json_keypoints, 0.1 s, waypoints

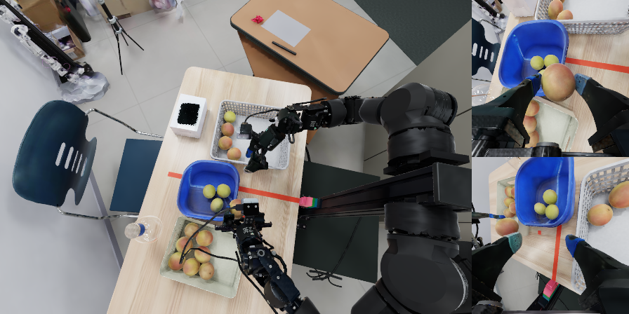R 315 -60 179, 45 51 -73, 6 -84 -55, 70. L 318 81 162, 35 -62 -70, -94 -24 -26, 52. Camera 314 132 850, 6 -29 -95, -98 -20 0
{"right": {"points": [261.5, -121.7, 267.4, 312.9, -23.0, 204.0, 318.1, -98.0, 154.9]}, "left": {"points": [275.7, 155.4, 246.5, 284.3, 72.8, 152.6, 351.8, 89.9, 171.5]}}

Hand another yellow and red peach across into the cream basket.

{"right": {"points": [275.1, -130.8, 261.0, 333.6, -43.9, 187.6, 327.4, -120.8, 144.7]}, "left": {"points": [283.9, 168.6, 249.4, 311.3, 104.5, 149.9, 346.4, 112.2, 161.8]}}
